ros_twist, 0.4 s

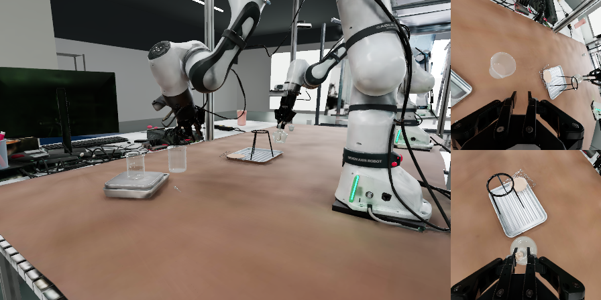R 492 19 131, 10 31 -95, 94 -35 -1, 24. L 552 598 151, 21 -61 -76, -22 -79 57, 30. Camera -121 1322 310, 58 -78 -21, -80 -60 0

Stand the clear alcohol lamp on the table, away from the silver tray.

right_twist: {linear: {x: -0.044, y: -0.091, z: -0.027}, angular: {x: 0.00, y: 0.01, z: 0.01}}
right_gripper: {position: 0.000}
left_twist: {linear: {x: -0.027, y: -0.247, z: -0.064}, angular: {x: -0.54, y: 0.34, z: 0.37}}
left_gripper: {position: 0.030}
